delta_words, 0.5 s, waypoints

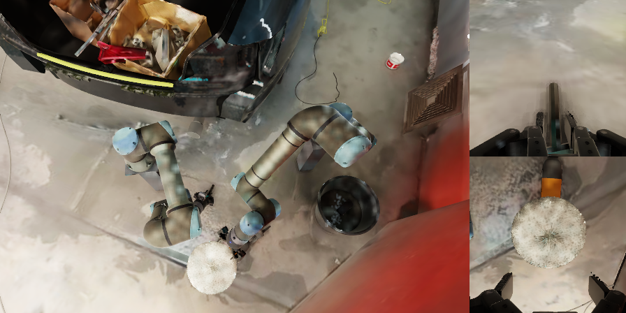R -40 1274 75, -34 91 -26, 60 0 -80, 88. L -167 1735 442, 30 71 64, 91 0 -42, 28. Camera 1753, 0 93 37, 100 0 0

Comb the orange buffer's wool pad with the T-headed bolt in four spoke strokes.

R right 0 tipaway 0 L right 1 up 1 ccw 1 close 28
